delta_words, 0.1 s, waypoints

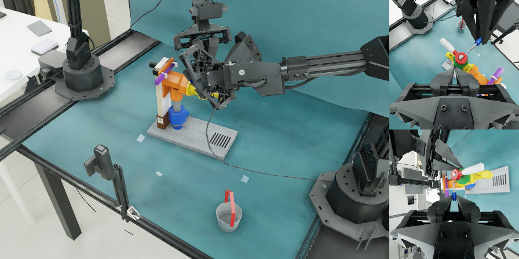R 0 528 744, -33 55 77, 55 77 -32, 11. L 33 562 838, 17 78 -61, -96 -1 -28, 0. Camera 796, 0 69 73, 100 0 0

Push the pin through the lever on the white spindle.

R right 2 down 5 tipright 1 close 11 L up 4 away 1 ccw 1 tipright 1
